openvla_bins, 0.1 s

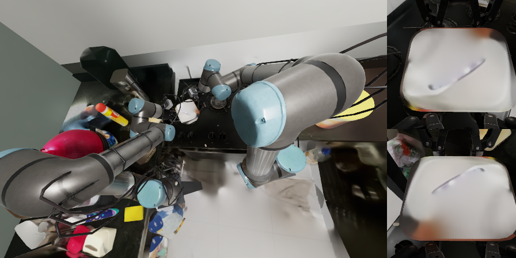R 23 -133 891, -21 52 82, -40 -82 41, 53. L -95 -76 890, 58 11 80, 41 82 -41, 49. Camera 954, -20 -35 -91

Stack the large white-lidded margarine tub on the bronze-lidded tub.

113 137 123 127 126 122 154 114 140 121 127 126 122 143
